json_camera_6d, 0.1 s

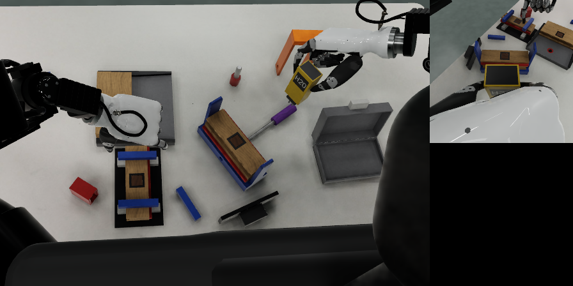R 172 -118 833, -67 67 32, -63 -74 23, 39, tips -36 116 223, -30 171 204, -40 120 159, -60 125 150, -80 130 142. L -152 7 844, -12 53 84, 99 -3 16, 89, tips 34 87 226, 23 195 200, 41 123 159, 61 128 151, 82 134 144. Camera 879, 14 -40 -91
{"right": {"position": [0.172, -0.118, 0.833], "rotation": [-0.392, 0.050, -0.919, -0.634, -0.738, 0.230], "gripper": 0.039, "thumb": [-0.036, 0.116, 0.223], "index": [-0.030, 0.171, 0.204], "middle": [-0.040, 0.120, 0.159], "ring": [-0.060, 0.125, 0.150], "little": [-0.080, 0.130, 0.142]}, "left": {"position": [-0.152, 0.007, 0.844], "rotation": [-0.110, -0.846, 0.522, 0.987, -0.032, 0.157], "gripper": 0.089, "thumb": [0.034, 0.087, 0.226], "index": [0.023, 0.195, 0.200], "middle": [0.041, 0.123, 0.159], "ring": [0.061, 0.128, 0.151], "little": [0.082, 0.134, 0.144]}}

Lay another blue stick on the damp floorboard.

{"right": {"position": [0.174, -0.124, 0.832], "rotation": [-0.384, 0.046, -0.922, -0.630, -0.743, 0.225], "gripper": 0.000, "thumb": [-0.036, 0.116, 0.223], "index": [-0.030, 0.170, 0.204], "middle": [-0.040, 0.120, 0.159], "ring": [-0.060, 0.125, 0.150], "little": [-0.080, 0.130, 0.142]}, "left": {"position": [-0.152, 0.007, 0.844], "rotation": [-0.110, -0.846, 0.522, 0.987, -0.032, 0.156], "gripper": 0.093, "thumb": [0.034, 0.088, 0.226], "index": [0.023, 0.195, 0.200], "middle": [0.041, 0.123, 0.159], "ring": [0.061, 0.128, 0.151], "little": [0.082, 0.134, 0.144]}}
